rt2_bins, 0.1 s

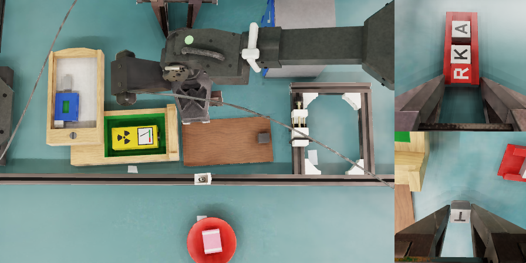R 54 21 38, 1 -12 -99, 100 6 0, 18. L 174 65 13, -79 0 -61, 1 100 -1, 32. Camera -162 14 804, 18 1 -98, 1 -100 -1

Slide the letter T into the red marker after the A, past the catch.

0 130 134 128 128 128 132 255 128 128 128 128 128 128 255
